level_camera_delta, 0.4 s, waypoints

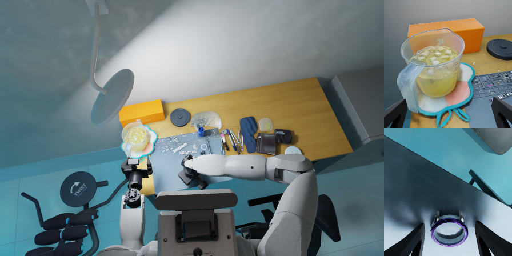R -4 1315 342, 0 100 -2, -74 -1 -68, 55. L -251 1189 399, -4 32 95, 100 2 3, 89. Camera 1327, 0 90 43, 100 0 0

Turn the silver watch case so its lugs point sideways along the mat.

R499500502500500500501
